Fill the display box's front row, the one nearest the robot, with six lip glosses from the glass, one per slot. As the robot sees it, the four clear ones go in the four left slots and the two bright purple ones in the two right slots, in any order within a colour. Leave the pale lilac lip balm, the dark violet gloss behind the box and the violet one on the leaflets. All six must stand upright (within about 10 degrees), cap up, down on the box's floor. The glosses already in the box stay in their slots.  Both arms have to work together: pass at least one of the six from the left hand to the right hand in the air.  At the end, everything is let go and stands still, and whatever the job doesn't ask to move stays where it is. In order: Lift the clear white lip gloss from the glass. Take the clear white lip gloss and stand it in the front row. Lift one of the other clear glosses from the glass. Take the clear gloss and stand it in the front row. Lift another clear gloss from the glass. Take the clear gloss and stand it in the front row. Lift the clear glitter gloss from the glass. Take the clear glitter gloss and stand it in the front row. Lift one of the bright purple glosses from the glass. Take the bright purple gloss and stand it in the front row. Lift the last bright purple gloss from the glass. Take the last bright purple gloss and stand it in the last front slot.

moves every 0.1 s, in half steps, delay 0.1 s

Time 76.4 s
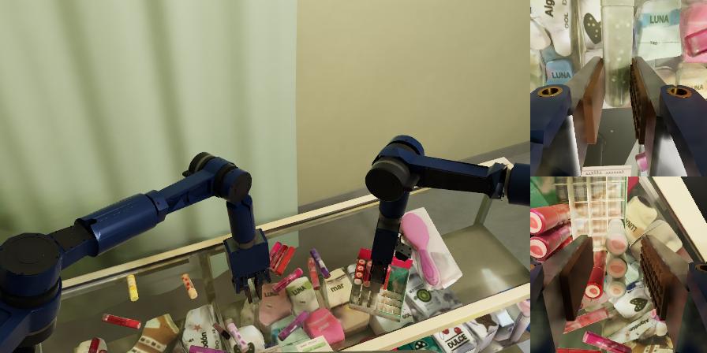C540 R550709409498600498468498405031 L486727414506600503594494533015

R488480502499500513500 L515478499519522504500
R488476502498500518500 L519474499524528506500
R489474504498502518500 L519472499523530509500
R489476504498502518500 L521472499522528507500
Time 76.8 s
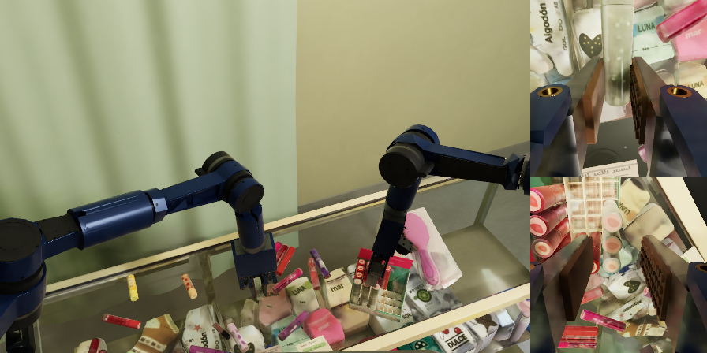C540 R547705409487599497468493405031 L489722413503599516599494515015

R486476503498500518500 L519472499524528506500
R488474502498500518500 L519470499524530506500
R488474502498500518500 L520470497524530506500
R489474504498502518500 L520472497524530508500
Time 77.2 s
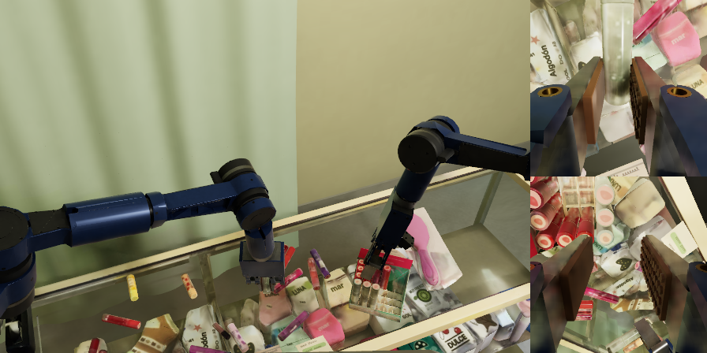C540 R544700409474596495470487406031 L493716413504595532600498493015

R486476503498502518500 L521472499523530509500
R486476503498500518500 L521472499522528507500
R488474502498500518500 L520472497524528506500
R488474502498502518500 L520472497524530506500
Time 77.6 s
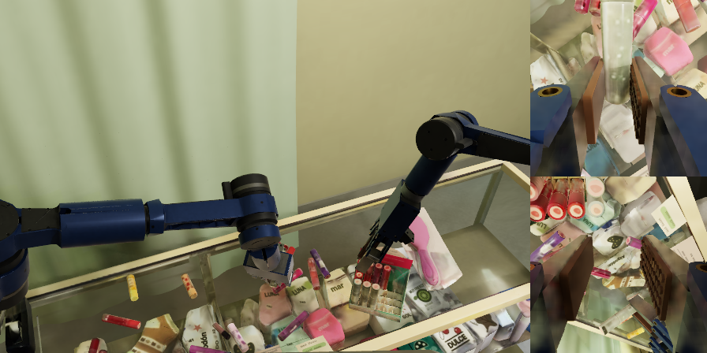C540 R541694410461592494472482406031 L498711413508588547596507472015

R489474504497502516500 L520472497524530506500
R486476503497500516500 L521472499524528506500
R486476503498500518500 L520474497523528509500
R488476502496500519500 L520474497523530509500
